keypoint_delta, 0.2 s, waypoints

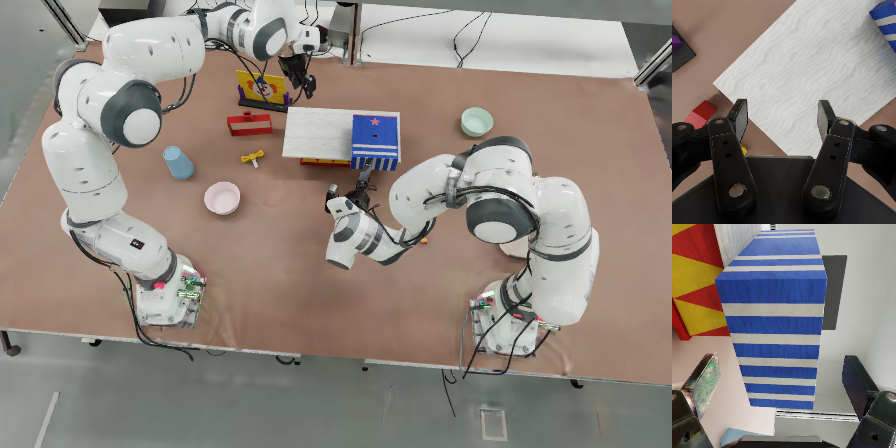R 121 1031 649, 28 9 95, 4 -100 8, 85. L -89 925 865, 15 99 3, 71 -8 -70, 55. Camera 1190, 2 92 40, 100 -2 0

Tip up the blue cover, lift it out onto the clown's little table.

R508447497487521488483533512 L551491493517492502509504477
